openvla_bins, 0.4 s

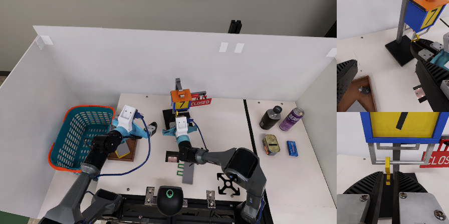R 45 28 987, -16 -64 75, 99 -13 11, 16. L -113 38 849, 39 -28 88, 90 33 -30, 96. Camera 952, 1 -57 -82

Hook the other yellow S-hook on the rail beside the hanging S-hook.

131 137 120 128 129 127 45 128 128 128 128 128 128 255
